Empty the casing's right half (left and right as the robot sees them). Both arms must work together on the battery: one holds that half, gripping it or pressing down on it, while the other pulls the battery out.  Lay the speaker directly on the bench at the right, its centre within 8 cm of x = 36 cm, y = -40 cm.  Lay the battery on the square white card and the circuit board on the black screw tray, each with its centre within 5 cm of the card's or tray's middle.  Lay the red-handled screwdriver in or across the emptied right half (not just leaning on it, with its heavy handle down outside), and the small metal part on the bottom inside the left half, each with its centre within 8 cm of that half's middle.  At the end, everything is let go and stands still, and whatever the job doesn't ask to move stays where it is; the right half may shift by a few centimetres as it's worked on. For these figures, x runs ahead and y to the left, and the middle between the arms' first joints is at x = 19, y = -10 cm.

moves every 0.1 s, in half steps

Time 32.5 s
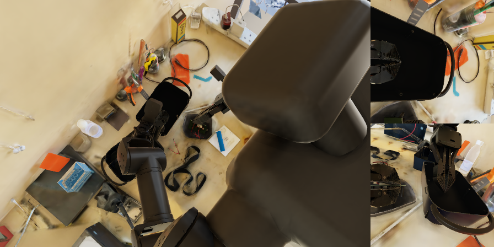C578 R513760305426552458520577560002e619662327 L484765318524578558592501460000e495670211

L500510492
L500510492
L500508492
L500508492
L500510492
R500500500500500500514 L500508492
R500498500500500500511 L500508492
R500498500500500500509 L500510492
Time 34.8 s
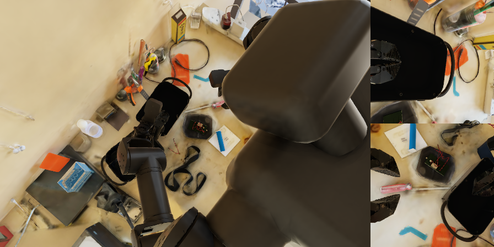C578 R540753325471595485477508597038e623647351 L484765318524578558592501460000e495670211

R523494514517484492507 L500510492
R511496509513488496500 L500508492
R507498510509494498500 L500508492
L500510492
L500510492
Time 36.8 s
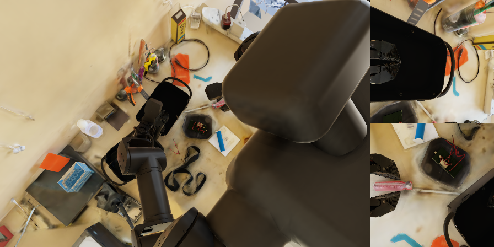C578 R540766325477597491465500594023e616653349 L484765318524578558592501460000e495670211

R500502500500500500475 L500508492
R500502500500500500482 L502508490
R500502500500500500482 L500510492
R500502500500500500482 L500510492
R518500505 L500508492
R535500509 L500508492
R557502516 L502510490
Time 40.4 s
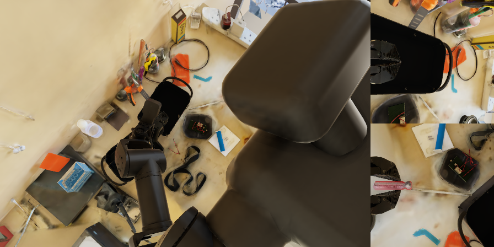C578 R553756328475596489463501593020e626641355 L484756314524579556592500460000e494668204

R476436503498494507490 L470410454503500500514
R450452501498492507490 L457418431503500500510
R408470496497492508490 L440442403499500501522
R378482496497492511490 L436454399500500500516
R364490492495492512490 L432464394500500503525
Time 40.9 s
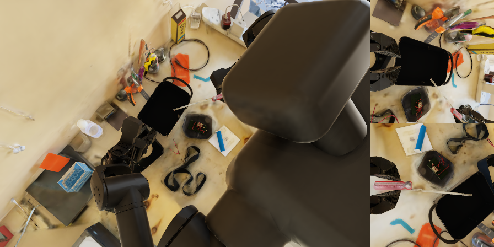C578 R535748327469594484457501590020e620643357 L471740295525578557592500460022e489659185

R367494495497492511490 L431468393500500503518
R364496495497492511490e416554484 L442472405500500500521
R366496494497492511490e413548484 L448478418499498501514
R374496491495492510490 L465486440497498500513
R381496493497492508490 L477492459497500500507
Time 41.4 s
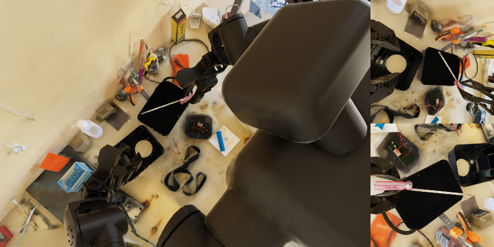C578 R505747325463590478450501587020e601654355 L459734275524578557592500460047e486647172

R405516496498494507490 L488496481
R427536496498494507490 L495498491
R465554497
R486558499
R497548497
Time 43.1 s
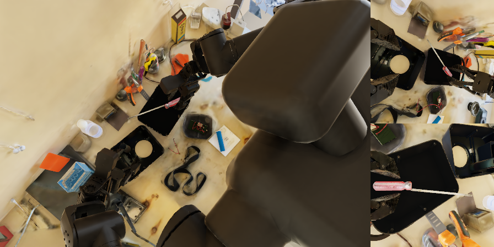C578 R492762325461589476448500585033e589659349 L458734273524579557592500460049e486646171

R508478506
R516456509
R535426530
R554408543
R570406566
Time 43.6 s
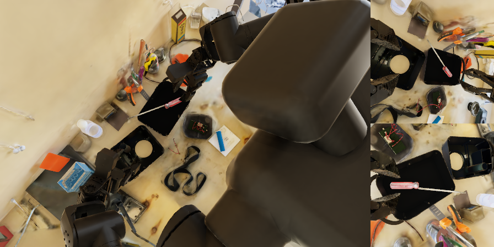C578 R499746330461589475448500585034e598653356 L458734273524579557592500460049e486646171

R579412574
R577426574
R568436568e572440524
R548456545e552456513
R535474530
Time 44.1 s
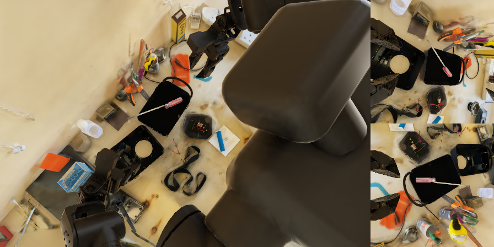C578 R514729345461589476448500585034e615639364 L458734273524579557592500460049e486646171

R521488511
R508496506
hold
hold
hold
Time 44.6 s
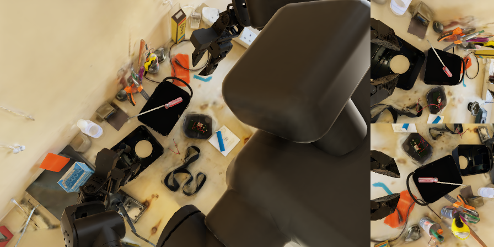C578 R516728346461589477448500585034e617637365 L458734273524579557592500460049e486646171

hold
hold
hold
hold
hold
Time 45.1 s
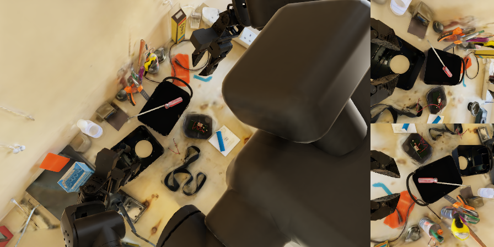C578 R516728346461589476448500585034e617637365 L458734273524579557592500460049e486646171

hold
hold
hold
hold
hold
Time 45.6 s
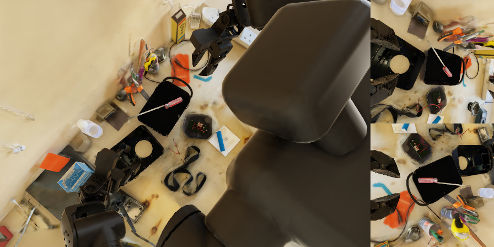C578 R516728346461589476448500585034e617637365 L458734273524579557592500460049e486646171

done
